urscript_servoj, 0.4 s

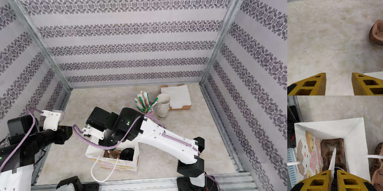R joints 70 114 137 -83 -2 -5, 149 117 303, 14 47 -87, 96 -27 1, 5. L joints 13 50 71 -69 17 17, 219 306 296, 69 -13 -71, -18 -98 0, 30. Camera -65 -38 849, 63 -2 -77, -5 -100 -2
servoj([1.2301, 1.9958, 2.3869, -1.4557, -0.0301, -0.0827]) # right
rq_move(242) # right
servoj([0.2344, 0.8689, 1.2400, -1.2053, 0.3051, 0.3038]) # left
rq_move(171) # left

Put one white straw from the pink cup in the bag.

servoj([1.2350, 2.1400, 2.4479, -1.4940, -0.0314, -0.0782]) # right
rq_move(252) # right
